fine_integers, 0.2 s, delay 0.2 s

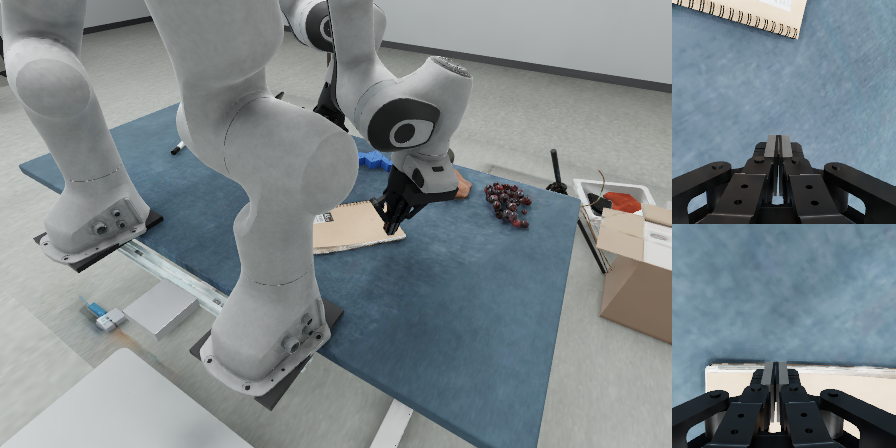R 262 -326 63, -3 17 -98, -80 59 13, 1. L 365 -64 118, -40 21 -89, -75 48 45, 1. Camera -287 -534 545, 65 41 -64, 53 -85 1
26191,-32604,6311,-13730,27604,2579,149,36516,-6356,11766,13729,-24714,-5698,129

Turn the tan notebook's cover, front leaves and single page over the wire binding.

25863,-33184,3170,-13388,27934,2702,0,39082,-17047,4391,10934,-24476,-7870,29
